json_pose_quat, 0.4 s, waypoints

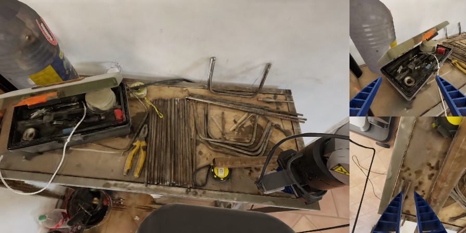R 250 -276 61, -1 0 -100, 94 33 -1, 21. L 238 520 207, 86 -44 -26, -46 -89 -1, 102. Camera 124 11 622, 48 5 -87, 9 -100 0
{"right": {"position": [0.250, -0.276, 0.061], "rotation": [0.004, -0.578, -0.816, 0.001], "gripper": 0.021}, "left": {"position": [0.238, 0.520, 0.207], "rotation": [0.141, 0.771, -0.192, 0.591], "gripper": 0.102}}

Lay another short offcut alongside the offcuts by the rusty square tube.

{"right": {"position": [0.253, -0.276, 0.070], "rotation": [0.001, -0.544, -0.839, -0.003], "gripper": 0.022}}
